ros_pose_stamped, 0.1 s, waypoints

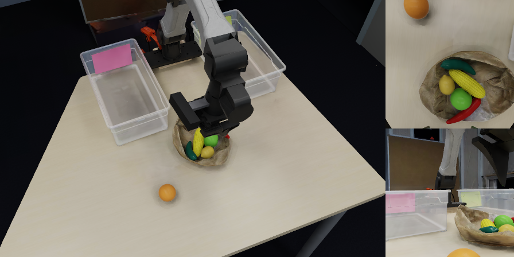R 383 4 123, -3 -21 -98, -99 -16 6, 53. Camera 887 -258 880, -55 21 -81, 35 94 0
pose: {position: {x: 0.3833, y: 0.0043, z: 0.1234}, orientation: {x: 0.758, y: -0.643, z: 0.058, w: 0.090}}
gripper: {position: 0.0532}

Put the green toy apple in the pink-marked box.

pose: {position: {x: 0.3729, y: 0.0030, z: 0.1038}, orientation: {x: 0.754, y: -0.647, z: 0.029, w: 0.108}}
gripper: {position: 0.0540}
